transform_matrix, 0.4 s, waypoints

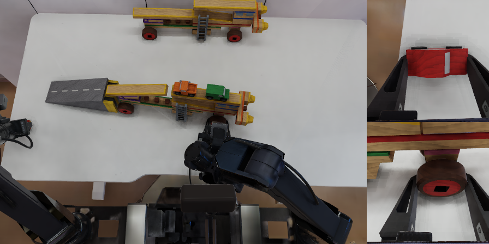R 309 -75 27, 93 -13 -35, -14 -99 1, 51. L 297 534 22, 45 8 -89, 18 -98 0, 62. Camera -1 33 954, 32 0 -95, 0 -100 0
right matrix: 0.351 -0.135 0.926 0.309 -0.042 -0.991 -0.129 -0.075 0.935 0.006 -0.354 0.027; gripper: 0.051
left matrix: 0.877 0.182 0.445 0.297 0.163 -0.983 0.082 0.534 0.453 0.000 -0.892 0.022; gripper: 0.062

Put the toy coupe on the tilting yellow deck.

right matrix: 0.347 -0.134 0.928 0.309 -0.052 -0.991 -0.124 -0.074 0.936 -0.005 -0.351 0.027; gripper: 0.010
left matrix: 0.882 0.174 0.437 0.299 0.154 -0.985 0.081 0.530 0.445 -0.004 -0.896 0.044; gripper: 0.021
